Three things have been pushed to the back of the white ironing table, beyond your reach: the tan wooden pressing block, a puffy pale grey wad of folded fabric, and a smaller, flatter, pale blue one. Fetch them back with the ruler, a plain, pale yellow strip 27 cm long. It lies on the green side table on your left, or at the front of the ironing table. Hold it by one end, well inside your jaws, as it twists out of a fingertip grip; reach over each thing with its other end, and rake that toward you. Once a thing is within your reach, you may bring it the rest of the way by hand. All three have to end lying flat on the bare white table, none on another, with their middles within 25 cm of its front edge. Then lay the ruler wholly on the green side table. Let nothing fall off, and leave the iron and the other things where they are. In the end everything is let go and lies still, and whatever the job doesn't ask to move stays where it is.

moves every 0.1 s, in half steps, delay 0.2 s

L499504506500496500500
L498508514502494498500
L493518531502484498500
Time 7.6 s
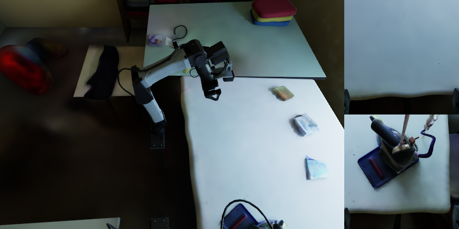C558 R557665231548587505509501400098 L547668385545589501507498400098

L491524547505476495500
L488524567507466491500
L488524575510462487500
L491526584512458486493
L493528586512458486493
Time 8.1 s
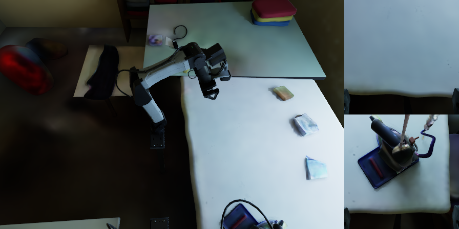C558 R557665231548587505509501400098 L544675393543590509521499402098

L494526588514456486494
L494524590514456486500
L494524590516456486500
L492524592517456484500
L492524592517456484495
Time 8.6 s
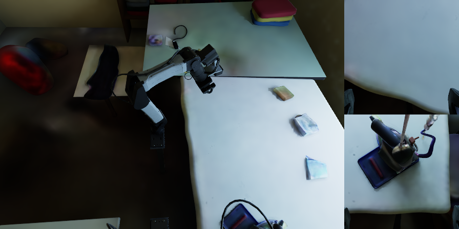C558 R557665231548587505509501400098 L540684408540588525547504412090

L492520592517454484495
L492520594517454484495
L492522594517454484500
L489530595516454488500
L491534596516454488500
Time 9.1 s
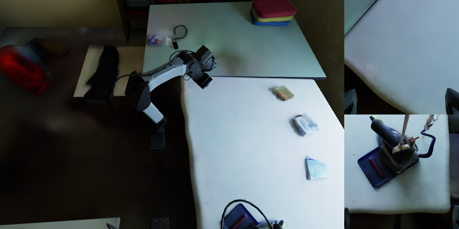C558 R557665231548587505509501400098 L537691424535584541569506428084

L491532598516452488495
L489530597516452488495
L487528599518452489495
L485530597518452489500
L483532597518452489500
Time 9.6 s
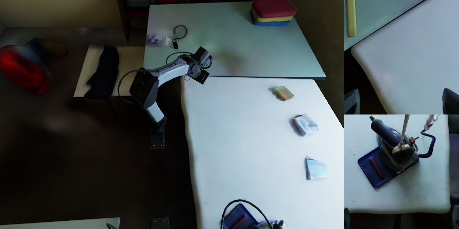C558 R557665231548587505509501400098 L534701441523580555588508452078

L481532596518452489500
L479532596518450491495
L479532596518450491494
L479530596518450491494
L479522598520450489500
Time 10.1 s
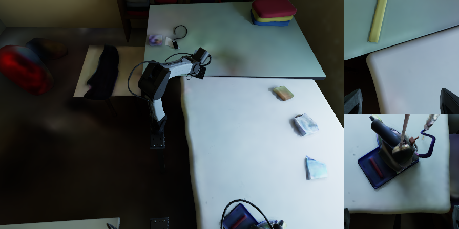C558 R557665231548587505509501400098 L531710455510577563597508476072

L480512602522450487500
L480510602522450487500
L484500575520462491500
L484504566517466493495
L485504560515468492495
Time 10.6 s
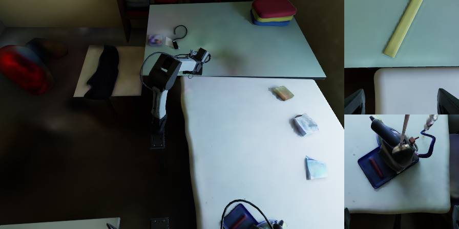C558 R557665231548587505509501400098 L528719471495573568600505503069

L484506564515468494500
L484504550513474496500
L484504540510476498500
L486500538510478498500
L486502538510480498500
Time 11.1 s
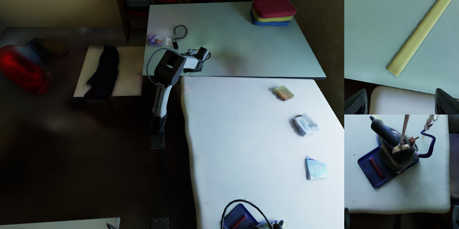C558 R557665231548587505509501400098 L527722479487570570599502517065

L483504534508482499500
L483504530508482499500
L488500528508484499500
L488500526508486499500
L486502526506486499500
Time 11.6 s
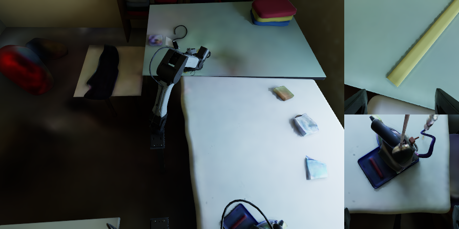C558 R557665231548587505509501400098 L526723483482569570597500524065

L486504526506486501500
L486500522506488501500
L488500514504490503500
L488498510504492503500
L488498510504492503500
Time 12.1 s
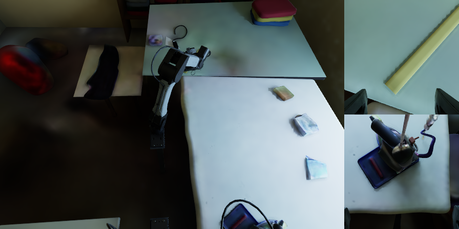C558 R557665231548587505509501400098 L526724485481568571596498528065

L489500508504494503500
L489502506502494502500
L491500505
L495500503
hold
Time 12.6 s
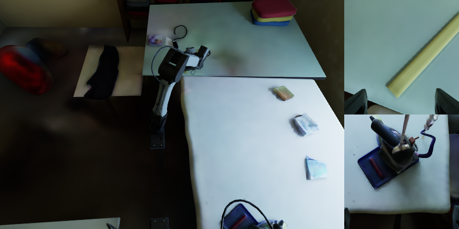C558 R557665231548587505509501400098 L524724487478567571595499531065

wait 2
L502504502500506500500
L501508504500512500500
L501516508500526500500
L502526510500538500500
L508530513500550500500
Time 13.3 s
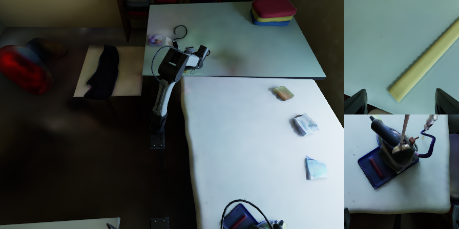C558 R557665231548587505509501400098 L522725488479566572596500528065

L517518519505558497500
L527508524507564495500
L531504525509568493500
L535500526511568494500
L535506522511570494500
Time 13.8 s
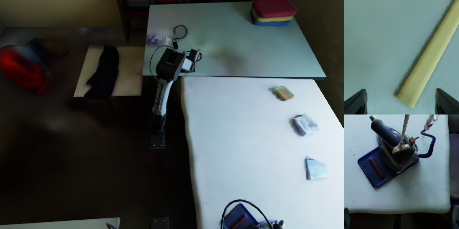C558 R557665231548587505509501400098 L519733490496569572600502504065

L535512520509570495500
L534522515507570497500
L535530509505562497495
L537528508505556495495
L540512506507542495500
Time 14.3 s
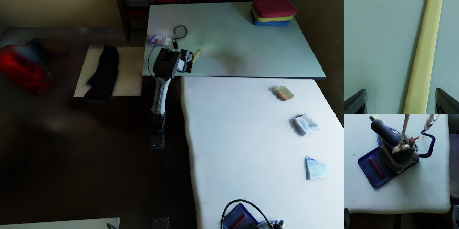C558 R557665231548587505509501400098 L519738495519568571596501473063

L539502508509532493500
L535496509511522494500
L531496511511518492500
L527496508509514493500
L523498506507514493500
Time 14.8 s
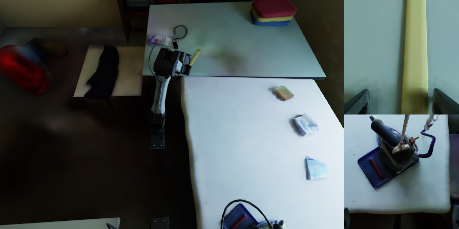C558 R557665231548587505509501400098 L521743495528568567592501460061

L522504503505512495500
L520510501505512495500
L518512499503512494500
L517516495501510496500
L515516492499510496500
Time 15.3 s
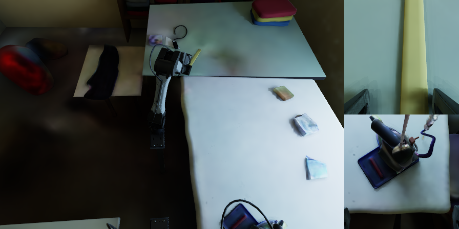C558 R557665231548587505509501400098 L522743497530565569591501459061

L514516490498510498500
L514516488498510498500
L514516488496510497500
L514516486496510497500
L514516486496510497500
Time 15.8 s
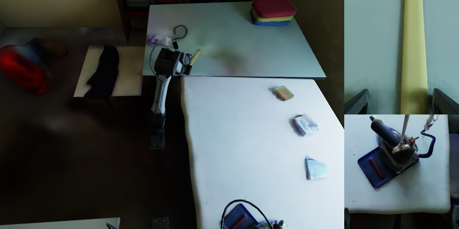C558 R557665231548587505509501400098 L523743498531564570591501459061

L512516486496510499500
L510516485496508499500
L506516487496506499500
L504516486494504501500
L500516486494502501500
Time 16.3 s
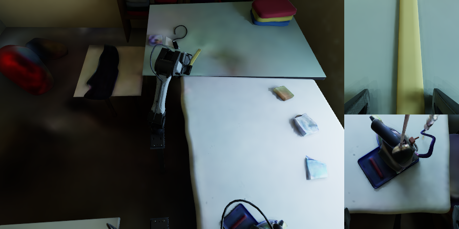C558 R557665231548587505509501400098 L524743498534563570590500456060

L500516488494500501500
L498514488494500501500
L496514489493500503500
L496514489493500503500
L496514489493500503500
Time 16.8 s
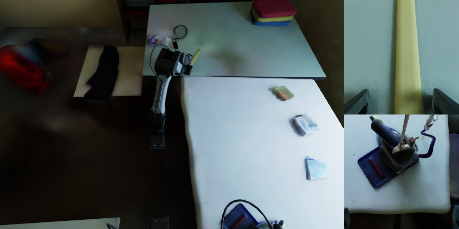C558 R557665231548587505509501400098 L524743498535562570589500455060

L496514489493500503500
L496514489493500503500
L497512491
L497510493
L497510493496500501460
L497510493496500501460
L490510496497496504460
L484510500497494506475
L484512498497494506476
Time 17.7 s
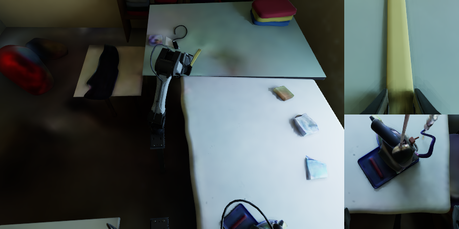C558 R557665231548587505509501400098 L527743497539563568588498452025

L484512498497494506476
L484512498497494506490
L484512498497494506490
L484512500497494506490
L484512498497494506490
L484512498497494506490
L484510500497494506490
L484508500497494506490
